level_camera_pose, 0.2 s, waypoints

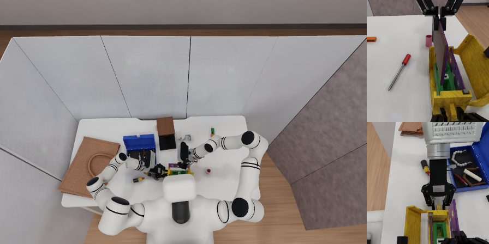R -1 1233 406, -47 88 0, 2 1 100, 4. L -84 1349 388, 72 70 -1, -1 0 -100, 23. Camera 1395, 2 87 49, 100 -2 0
R500808352453588500502501600004 L479837347572570499499500400023

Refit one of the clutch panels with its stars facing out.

R500803352449586500502501600000 L477835347572569498498500400024
